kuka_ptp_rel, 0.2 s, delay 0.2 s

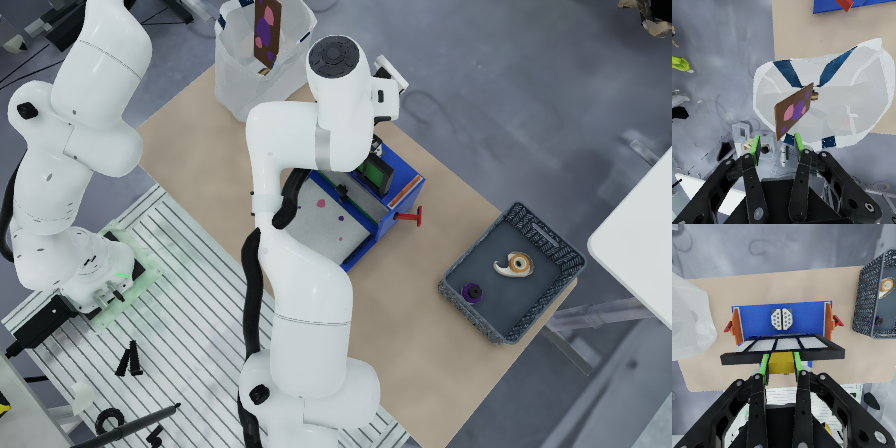R joints 40 35 -4 -42 -4 87 37, 605 11 347, 24 2 -97, -1 -100 -2, 35. L joints -28 35 56 -58 -34 98 106, 755 451 336, 30 -1 -95, -95 1 -30, 54. Camera 255 -259 1183, 21 20 -96, 68 -73 0

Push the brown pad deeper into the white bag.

R: PTP_REL {A1 0.11, A2 -1.72, A3 0.01, A4 -3.92, A5 -0.03, A6 2.26, A7 0.20}
R: GRIP(0.0)
L: GRIP(53.8)
